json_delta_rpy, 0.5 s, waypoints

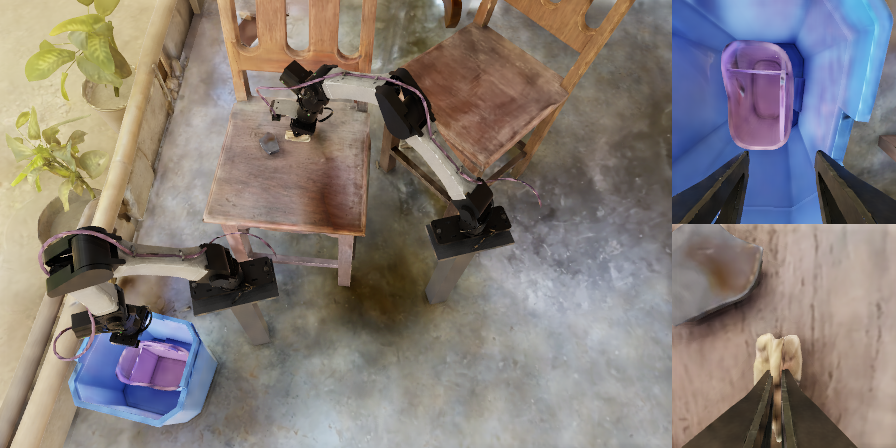R 408 64 17, 13 32 -94, 93 -36 0, 5. L -18 607 -152, 5 13 -99, 93 -38 0, 46. Camera -469 160 1166, 44 -11 -89, -23 -97 0

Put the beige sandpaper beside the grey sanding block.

{"right": {"position": {"x": 0.2, "y": 1.3, "z": 0.3}, "rotation": {"roll": 0.3, "pitch": 0.1, "yaw": 0.1}, "grip": 0.55}, "left": {"position": {"x": -0.3, "y": 0.9, "z": -27.7}, "rotation": {"roll": -0.4, "pitch": -0.1, "yaw": 0.0}}}
